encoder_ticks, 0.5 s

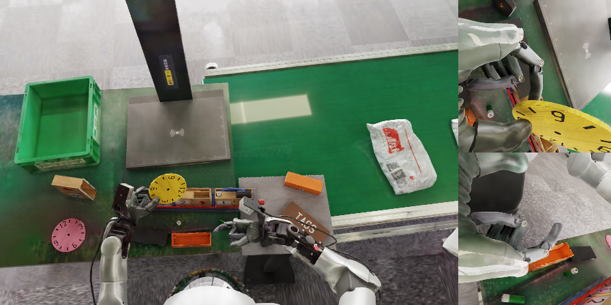R joints -36 -28 60 -91 -68 17 20, 288 -28 210, -64 73 25, 58 67 -45, 72, tips 22 101 125, 22 184 122, 2 108 56, -15 114 66, -36 110 60. L joints -12 3 1 -97 14 -12 26, 446 221 210, 32 -94 -10, -90 -34 27, 4, tips 21 -118 118, 23 -132 117, 2 -109 60, -15 -115 69, -37 -114 64. Camera 73 -34 1300, 43 -1 -90, -3 -100 -1
1635,1726,2730,1011,1274,2236,2278,72,22,101,125,22,184,122,2,108,56,-15,114,66,-36,110,60,1917,2088,2055,948,2203,1907,2344,4,21,-118,118,23,-132,117,2,-109,60,-15,-115,69,-37,-114,64

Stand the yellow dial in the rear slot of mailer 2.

1635,1726,2730,1011,1274,2236,2278,74,22,101,125,22,184,122,2,108,56,-15,114,66,-36,110,60,1706,2086,1933,1007,1891,1644,2344,0,21,-118,118,23,-132,117,2,-109,60,-15,-115,69,-37,-114,64
